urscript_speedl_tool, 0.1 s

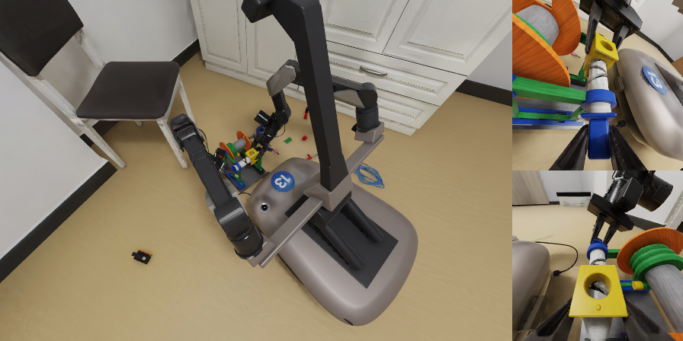R -10 864 637, -58 65 -50, -65 0 76, 44. L -115 873 548, 68 73 2, 56 -51 -66, 22. Camera 1061, 0 85 53, 100 0 0

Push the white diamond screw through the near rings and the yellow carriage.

speedl(in_tool([-0.003, -0.007, 0.003, 0.00, 0.00, 0.00]), a=5) # right
rq_move(255) # right
speedl(in_tool([0.010, 0.005, 0.012, -0.01, 0.04, -0.06]), a=5) # left
rq_move(208) # left
